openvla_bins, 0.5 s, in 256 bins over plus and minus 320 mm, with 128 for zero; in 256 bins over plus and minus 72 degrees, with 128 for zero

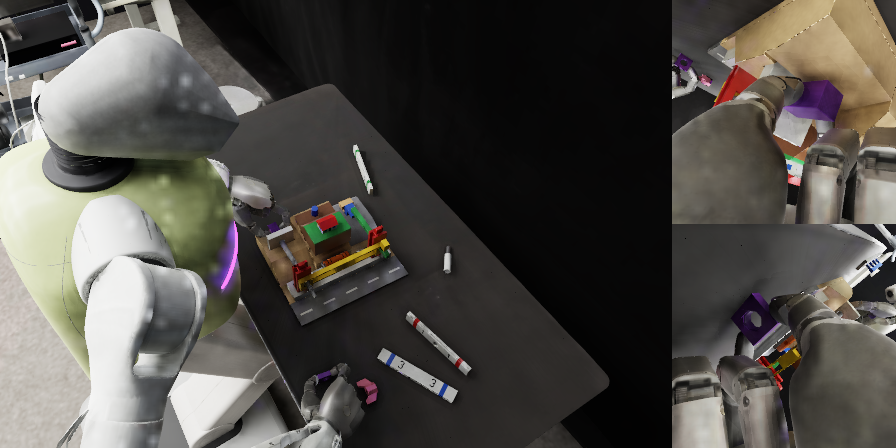R -24 320 1016, -25 -10 96, -94 28 -21, 26, tips -41 -76 199, -38 -108 198, -20 -74 103, 1 -77 96, 20 -84 87. L -148 18 1182, 38 79 49, 80 -54 25, 20, tips -43 78 197, -42 107 198, -20 74 102, 0 76 96, 18 82 86. Camera 1023, 0 -60 -80

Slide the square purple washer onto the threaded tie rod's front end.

128 127 126 128 128 128 0 128 128 128 128 128 128 128 128 128 128 128 128 128 128 128 128 128 128 128 128 128 0 128 128 128 128 128 128 128 128 128 128 128 128 128 128 128
